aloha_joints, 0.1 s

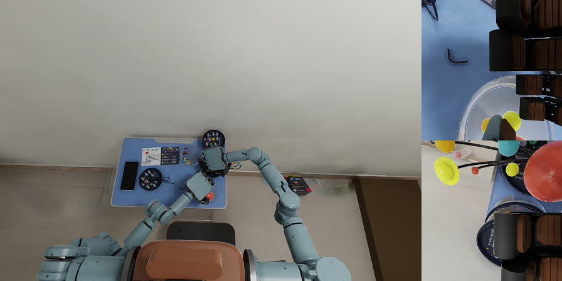R joints 158 -98 -2 15 -40 53 -131, 517 -95 79, 51 -51 -70, -40 -85 33, 137, tips -79 -45 123, -122 -198 97, -97 -212 92, -14 -81 61, 5 -92 53. L joints -92 -97 -53 85 -3 -16 -149, 373 -6 43, 5 34 -94, 93 -35 -8, 17, tips -72 83 100, -70 111 106, -45 114 102, -12 83 62, 8 92 53. Camera 67 -44 1285, 42 0 -91, 3 -100 2
[-1.613, -1.690, -0.925, 1.489, -0.053, -0.287, -2.598, 0.11, -0.072, 0.083, 0.100, -0.070, 0.111, 0.106, -0.045, 0.114, 0.102, -0.012, 0.083, 0.062, 0.008, 0.092, 0.053, 2.762, -1.702, -0.026, 0.261, -0.706, 0.923, -2.289, 0.94, -0.079, -0.045, 0.123, -0.122, -0.198, 0.097, -0.097, -0.212, 0.092, -0.014, -0.081, 0.061, 0.005, -0.092, 0.053]

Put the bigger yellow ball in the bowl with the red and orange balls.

[-1.613, -1.690, -0.925, 1.489, -0.053, -0.287, -2.598, 0.19, -0.072, 0.082, 0.100, -0.071, 0.111, 0.106, -0.048, 0.122, 0.106, -0.012, 0.083, 0.062, 0.008, 0.092, 0.053, 2.762, -1.702, -0.026, 0.261, -0.706, 0.923, -2.289, 0.95, -0.080, -0.046, 0.123, -0.121, -0.198, 0.098, -0.097, -0.211, 0.092, -0.014, -0.081, 0.062, 0.005, -0.092, 0.053]
